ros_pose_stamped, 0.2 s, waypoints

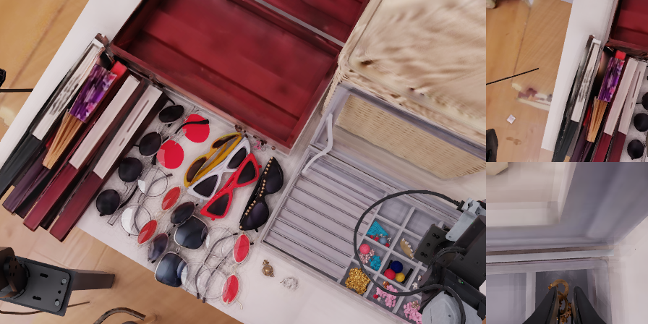R 337 -394 32, 48 -14 -87, -16 -98 7, 12. L 272 372 317, 51 5 -86, 10 -100 0, 98. Camera 139 -82 1093, 18 7 -98, 35 -94 0
right_pose: {position: {x: 0.3373, y: -0.3945, z: 0.0316}, orientation: {x: 0.964, y: -0.069, z: 0.252, w: 0.056}}
right_gripper: {position: 0.0116}
left_pose: {position: {x: 0.2722, y: 0.3718, z: 0.3171}, orientation: {x: -0.962, y: -0.047, z: -0.267, w: 0.011}}
left_gripper: {position: 0.0982}

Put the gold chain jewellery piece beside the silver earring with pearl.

right_pose: {position: {x: 0.3274, y: -0.3852, z: 0.0816}, orientation: {x: 0.943, y: -0.068, z: 0.319, w: 0.070}}
right_gripper: {position: 0.0000}
left_pose: {position: {x: 0.2722, y: 0.3718, z: 0.3171}, orientation: {x: -0.962, y: -0.046, z: -0.268, w: 0.011}}
